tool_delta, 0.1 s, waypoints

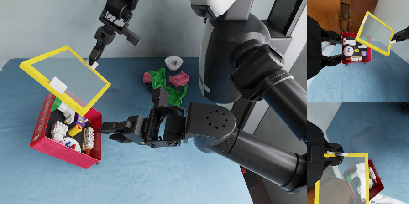R -268 445 725, -54 83 -15, -14 -26 -95, 10. L -151 499 380, -80 51 31, 56 82 11, 40. Camera 724, 0 68 73, 100 0 0

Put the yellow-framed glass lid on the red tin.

R520521523499496484490 L500500500500500500501
